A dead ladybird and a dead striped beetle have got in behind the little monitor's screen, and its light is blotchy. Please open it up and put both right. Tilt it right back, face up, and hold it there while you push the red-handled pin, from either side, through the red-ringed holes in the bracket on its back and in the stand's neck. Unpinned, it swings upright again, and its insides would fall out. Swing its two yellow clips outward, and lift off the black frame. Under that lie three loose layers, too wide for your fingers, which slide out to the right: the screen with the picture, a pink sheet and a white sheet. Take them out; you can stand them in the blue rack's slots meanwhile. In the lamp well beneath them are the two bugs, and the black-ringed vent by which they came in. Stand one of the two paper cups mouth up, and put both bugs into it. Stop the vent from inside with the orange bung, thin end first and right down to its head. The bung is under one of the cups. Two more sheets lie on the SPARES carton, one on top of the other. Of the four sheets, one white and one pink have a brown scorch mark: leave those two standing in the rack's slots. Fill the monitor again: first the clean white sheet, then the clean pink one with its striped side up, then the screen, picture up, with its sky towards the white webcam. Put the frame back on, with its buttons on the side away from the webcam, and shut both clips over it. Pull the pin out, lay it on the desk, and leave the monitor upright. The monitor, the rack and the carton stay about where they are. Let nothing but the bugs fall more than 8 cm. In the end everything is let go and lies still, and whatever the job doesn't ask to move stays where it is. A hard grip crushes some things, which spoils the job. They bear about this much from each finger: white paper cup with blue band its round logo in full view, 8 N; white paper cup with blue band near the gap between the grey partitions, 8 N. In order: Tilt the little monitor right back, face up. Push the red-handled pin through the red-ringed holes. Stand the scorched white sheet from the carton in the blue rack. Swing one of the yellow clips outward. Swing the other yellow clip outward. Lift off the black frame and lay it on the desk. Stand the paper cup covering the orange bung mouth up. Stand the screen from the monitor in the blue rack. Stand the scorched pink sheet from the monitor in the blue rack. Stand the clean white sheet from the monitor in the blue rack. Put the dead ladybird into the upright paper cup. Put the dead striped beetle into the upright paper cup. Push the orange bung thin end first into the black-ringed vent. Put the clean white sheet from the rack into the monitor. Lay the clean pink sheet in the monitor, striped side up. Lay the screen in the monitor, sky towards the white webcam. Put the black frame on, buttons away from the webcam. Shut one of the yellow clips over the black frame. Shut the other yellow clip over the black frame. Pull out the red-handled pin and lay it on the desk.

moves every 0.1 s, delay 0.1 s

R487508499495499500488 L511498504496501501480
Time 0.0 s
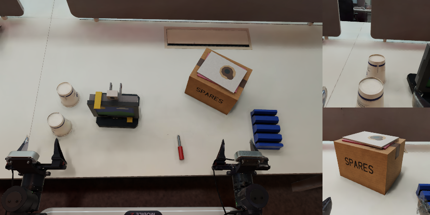C566 R571702314500507600600499500088 L420700315501502600600495499088

R474517498490498500488 L522497509492502501480
R472521497488500500494 L523491511492501502490
R486512498492503501500 L512489508497498501500
R485509499493503501488 L513489508496498501480
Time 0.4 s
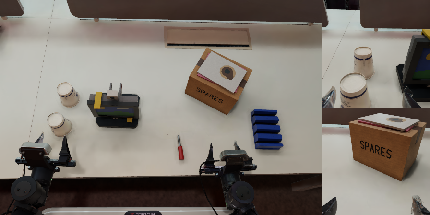C566 R560710312495521598600498505077 L430700318506514599600497494069

R477511499492501502488 L518490510494500501480
R471515498490500502493 L523489511492501501490
R483508499494502503500 L514493507494499501500
R482508500494503503488 L514494508494499501480
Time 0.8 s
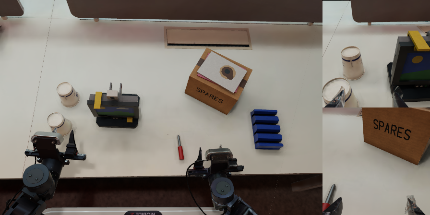C566 R550716311493535594600497508066 L438698322509524597600499491050

R476511500492502502488 L519495510492500501480
R470515499490500503493 L525493511491501501490
R481509500494502503500 L515495507494500501500
R480510499494502503487 L516494508493500501480
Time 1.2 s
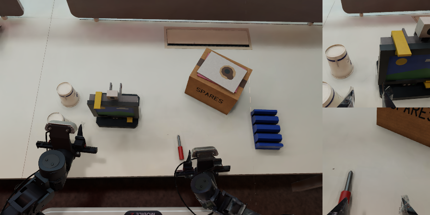C566 R542722310492546589599498510054 L446697325511534593599499489030

R475513499492501502488 L523494511490500502480
R470517498489500501493 L529493513489501502490
R479512498492500501500 L518496508492500502500
R492505499496501501500 L517496507492500502490
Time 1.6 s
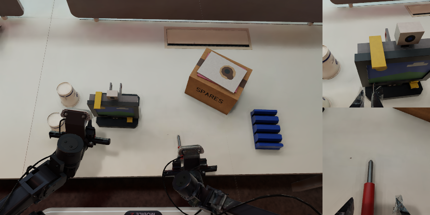C566 R532727310491556583599500511043 L456695330513546588599500486011

L520495509492500502489
L520494509492501501500
L516496506493501501500
L513496505494501501500
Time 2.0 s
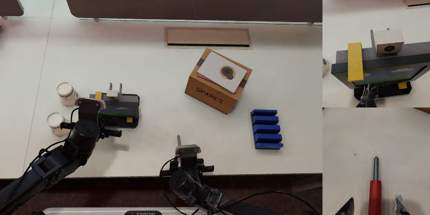C566 R531728309491557581599501510042 L464694334513555582599500484000

L511497504495501501500
L508497503496500501500
L506497502497500501500
L506497502
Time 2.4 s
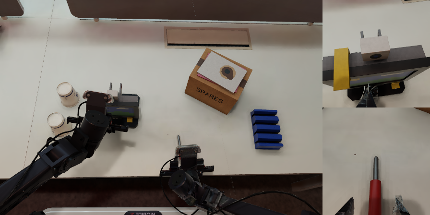C566 R531728309491558581600501510042 L468693335514560579598500483000

L506497502498500500500
L506497502497500500500
L505497502
L502497501
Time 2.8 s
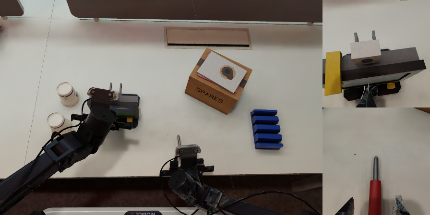C566 R531728309492558581600501510042 L471693336514563576598500482000

L500497500
L499497500
L499498500
L498497500
L498497500
L499498500
L499498500
L499497501
L498497501
L498497501
L499497500
L499497500
R499511502 L499496510
R499522504 L499495520
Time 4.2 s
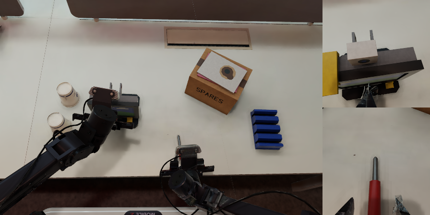C566 R530729310492557582600500509042 L472693337514564576598499482000

R499524506 L499492525499499500500
R497520507 L500489525499500501500
R495511505501498503500 L500490524497500501500
R496503501501498503500 L499489528497499501500
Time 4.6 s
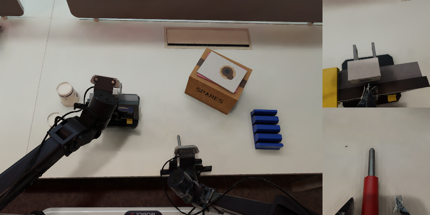C566 R531737312494557582600499508042 L472691344514567573598499482000

R497500500 L499492530496499501500
R498501499 L499495529496499501500
R498501499499499500460 L499499529497499501500
R498501499499499500460 L499501528497499501500
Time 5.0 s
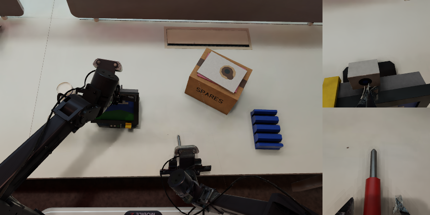C566 R531737312492556582600501508035 L472690354513573567598499482000

R499501499499499500473 L499505528496500501500
R499502499499499500485 L498508527496500501500
R499501499500499500485 L497513523495499502500
R499501499500499500485 L497516522494499502500
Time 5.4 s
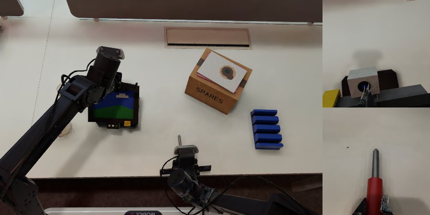C566 R531737312493557582600501509016 L473692364513577563598498482000

L496518517494499502500
L495519511495500503500
R499495499 L495516506496500503500
R499490499 L495514503496500503500
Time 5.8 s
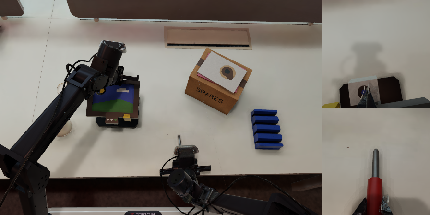C566 R531737312492556582600501509016 L474698370512580559598498482000

R499488500 L495512502496499502500
R500493500 L495509500497499502500
R501495499 L495506498
R500493500 L495503497
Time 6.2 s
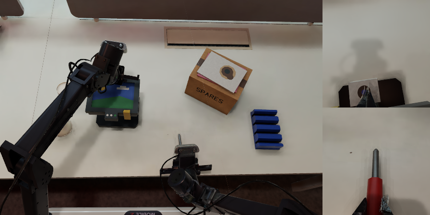C566 R531734312492556582600501509016 L474700372512581558598498482000

R499491500 L495503497
R499491500 L495503497
R500492500 L495503497
R500495500 L495503497
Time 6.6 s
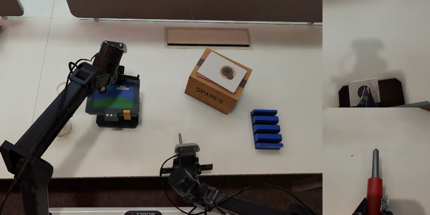C566 R531731312492557582600501509016 L473700371512581557598498482000

R500497500 L495503498
L496502498
L497502499
R499498501 L497502499
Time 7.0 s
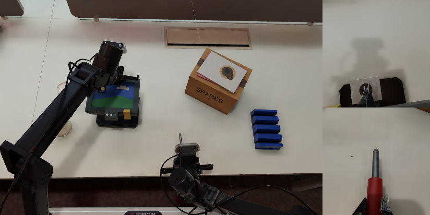C566 R531730312492557582600500509016 L473700371511581557598498483000

R499498501 L497502499
L497502499
L497502499
L497502499
L498502498
L498501499
L499501499
L499501498
